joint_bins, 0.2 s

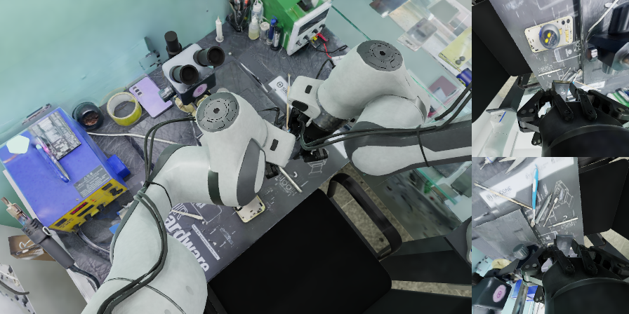R joints 11 11 22 -130 13 150 -56, 467 -136 156, 4 25 -97, -97 22 1, 41. L joints -22 36 -27 -95 -3 137 61, 483 -74 156, -8 -33 -94, 97 -22 0, 41. Camera 305 140 937, 27 -17 -95, -54 -84 0

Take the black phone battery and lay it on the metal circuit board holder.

129 128 128 128 126 129 130 193 128 128 127 127 128 128 129 4
